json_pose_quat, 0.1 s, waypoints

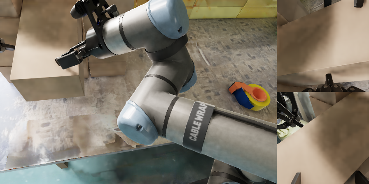R 460 47 347, 40 64 -66, 72 -66 -22, 88. L 510 195 341, 29 -66 -69, -90 6 -44, 0. Camera 85 7 754, 47 -24 -85, -25 -96 13
{"right": {"position": [0.460, 0.047, 0.347], "rotation": [0.252, -0.851, -0.324, -0.329], "gripper": 0.088}, "left": {"position": [0.510, 0.195, 0.341], "rotation": [0.099, 0.569, -0.721, 0.382], "gripper": 0.000}}

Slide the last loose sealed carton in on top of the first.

{"right": {"position": [0.516, 0.043, 0.342], "rotation": [0.259, -0.853, -0.319, -0.323]}, "left": {"position": [0.564, 0.186, 0.336], "rotation": [0.076, 0.556, -0.723, 0.404]}}
